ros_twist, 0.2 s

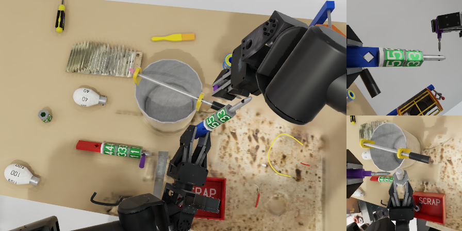R 424 -68 370, -11 42 -90, -99 -1 12, 14. L 371 -38 194, 97 -17 18, -5 -84 -54, 30. Camera 159 1 1087, 27 3 -96, 10 -99 0

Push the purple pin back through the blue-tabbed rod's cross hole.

right_twist: {linear: {x: -0.002, y: -0.032, z: -0.028}, angular: {x: 0.12, y: 0.02, z: -0.05}}
right_gripper: {position: 0.000}
left_twist: {linear: {x: 0.000, y: 0.000, z: 0.000}, angular: {x: 0.00, y: 0.00, z: 0.00}}
left_gripper: {position: 0.000}
